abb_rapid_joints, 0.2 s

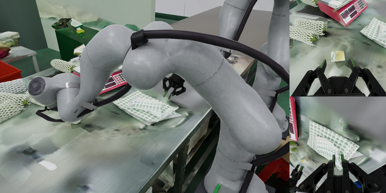R joints 21 4 6 -160 -1 188 97, 425 -46 100, 36 18 -92, -86 -32 -40, 25. L joints 31 46 -20 -89 -39 138 105, 751 339 96, 36 -55 -75, -84 -54 -1, 87. Camera -46 837 719, 49 -69 -53, -82 -58 0
T_ROB_R: MoveAbsJ [20.6,3.7,6.0,-160.4,-1.0,187.9,97.1], vmax, fine, tool0;
T_ROB_R: g_MoveTo 24.7;
T_ROB_L: MoveAbsJ [31.2,46.2,-20.2,-89.3,-38.7,138.3,105.0], vmax, fine, tool0;
T_ROB_L: g_MoveTo 87.0;

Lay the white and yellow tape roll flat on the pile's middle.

T_ROB_R: MoveAbsJ [14.6,-1.4,6.5,-156.1,5.8,175.0,92.0], vmax, fine, tool0;
T_ROB_R: g_MoveTo 24.0;
T_ROB_L: MoveAbsJ [30.1,51.1,-21.1,-87.5,-40.7,142.9,105.1], vmax, fine, tool0;
T_ROB_L: g_MoveTo 87.6;
